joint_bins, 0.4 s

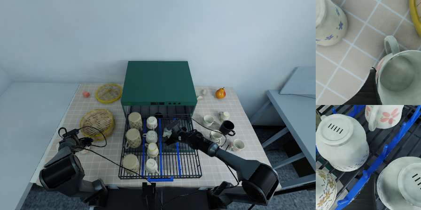R joints 41 81 -48 3 20 -3, 284 -57 151, 48 44 -76, 66 -75 -1, 75. L joints 35 84 -36 -4 25 3, 238 464 52, 29 20 -94, 57 -82 0, 67. Camera -97 12 897, 62 0 -78, 2 -100 2

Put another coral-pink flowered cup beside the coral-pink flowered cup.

117 110 103 147 175 140 191 124 108 115 125 158 123 142
